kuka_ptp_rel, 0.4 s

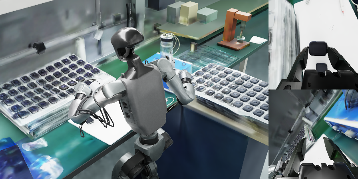R joints 29 -10 -58 -35 95 48 13, 176 -298 180, 99 -1 -16, -14 -61 -78, 47. L joints -45 51 -34 -26 -9 45 -63, 241 37 93, 4 -64 -77, -99 7 -12, 49. Camera -911 885 1084, 61 -58 -54, -69 -72 0

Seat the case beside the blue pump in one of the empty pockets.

R: PTP_REL {A1 3.30, A2 -0.41, A3 -5.31, A4 -7.84, A5 3.00, A6 -5.08, A7 -35.50}
R: GRIP(46.3)
L: PTP_REL {A1 -6.39, A2 -6.45, A3 -14.44, A4 9.89, A5 6.98, A6 4.57, A7 -0.46}
L: GRIP(35.5)
